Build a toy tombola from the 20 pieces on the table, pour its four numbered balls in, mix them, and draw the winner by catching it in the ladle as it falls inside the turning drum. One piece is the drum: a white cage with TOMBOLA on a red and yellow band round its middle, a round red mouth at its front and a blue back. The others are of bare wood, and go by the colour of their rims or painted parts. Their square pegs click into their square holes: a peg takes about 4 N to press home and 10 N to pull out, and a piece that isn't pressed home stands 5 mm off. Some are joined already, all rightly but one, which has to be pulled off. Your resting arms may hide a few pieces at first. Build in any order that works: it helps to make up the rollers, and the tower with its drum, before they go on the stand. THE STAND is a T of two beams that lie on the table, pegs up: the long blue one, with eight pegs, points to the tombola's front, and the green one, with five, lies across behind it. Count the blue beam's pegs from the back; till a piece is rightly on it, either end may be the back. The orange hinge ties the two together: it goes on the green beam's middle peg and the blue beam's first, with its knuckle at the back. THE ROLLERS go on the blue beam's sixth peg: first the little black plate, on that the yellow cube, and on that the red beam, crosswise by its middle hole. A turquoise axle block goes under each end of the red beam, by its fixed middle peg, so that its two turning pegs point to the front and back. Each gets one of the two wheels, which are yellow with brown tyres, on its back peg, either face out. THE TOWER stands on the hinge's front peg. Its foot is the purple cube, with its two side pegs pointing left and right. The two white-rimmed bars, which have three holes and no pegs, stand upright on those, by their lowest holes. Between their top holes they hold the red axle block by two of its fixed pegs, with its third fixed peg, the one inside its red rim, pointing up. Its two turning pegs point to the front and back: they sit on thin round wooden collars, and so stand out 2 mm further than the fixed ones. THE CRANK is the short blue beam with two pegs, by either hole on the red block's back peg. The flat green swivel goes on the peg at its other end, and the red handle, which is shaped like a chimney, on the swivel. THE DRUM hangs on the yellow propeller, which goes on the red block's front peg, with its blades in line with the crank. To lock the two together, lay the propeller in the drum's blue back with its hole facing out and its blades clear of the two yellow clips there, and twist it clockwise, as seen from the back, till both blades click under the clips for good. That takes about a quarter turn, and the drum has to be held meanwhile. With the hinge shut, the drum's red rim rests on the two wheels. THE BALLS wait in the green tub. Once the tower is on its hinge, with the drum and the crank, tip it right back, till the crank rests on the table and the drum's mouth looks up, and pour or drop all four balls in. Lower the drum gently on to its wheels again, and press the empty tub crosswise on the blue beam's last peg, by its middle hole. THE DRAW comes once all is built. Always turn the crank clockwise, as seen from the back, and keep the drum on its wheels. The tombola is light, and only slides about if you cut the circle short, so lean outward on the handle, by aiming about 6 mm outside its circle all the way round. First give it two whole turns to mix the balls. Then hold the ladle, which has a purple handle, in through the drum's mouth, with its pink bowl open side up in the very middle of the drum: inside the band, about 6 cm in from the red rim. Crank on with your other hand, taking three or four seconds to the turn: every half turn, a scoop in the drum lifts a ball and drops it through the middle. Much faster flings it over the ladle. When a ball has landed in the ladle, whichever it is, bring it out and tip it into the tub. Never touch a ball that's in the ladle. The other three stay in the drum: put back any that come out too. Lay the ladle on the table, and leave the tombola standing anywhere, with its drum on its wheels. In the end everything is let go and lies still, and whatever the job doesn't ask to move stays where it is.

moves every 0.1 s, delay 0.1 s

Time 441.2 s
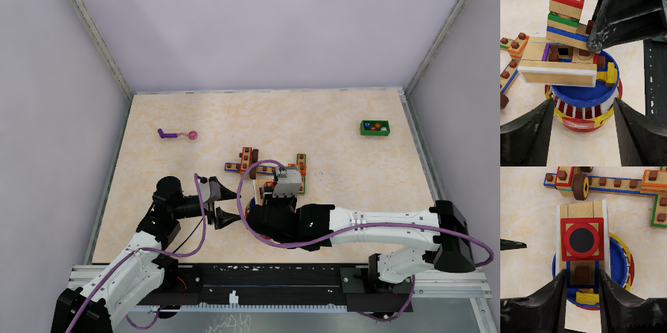C560 R504695333481552583597521510031 L486698331598512518519498402060

R498501501
hold
hold
hold
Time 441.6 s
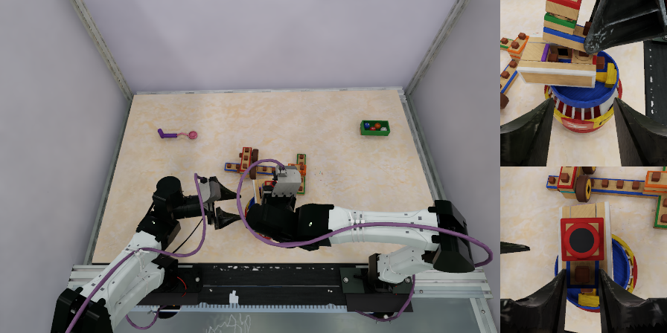C560 R503694334480551584597522509031 L486698331598512518519498402060

hold
R500501499
R499500500
R498501500
hold
R498500500
R498501501
R498501501
R498502500
R498502500
